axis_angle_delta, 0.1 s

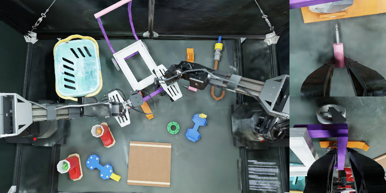R 141 -36 77, -18 30 -94, -86 -52 0, 14. L 71 109 22, 11 -22 -97, -91 -41 -1, 14. Camera 3 7 866, 15 2 -99, 1 -100 -1

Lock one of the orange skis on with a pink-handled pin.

right position: -0.3 -0.5 -0.7; rotation: -0.88 0.42 0.23 1.5; gripper: 0.0
left position: 0.5 -0.6 -0.1; rotation: -0.07 0.71 0.70 0.7; gripper: 0.0
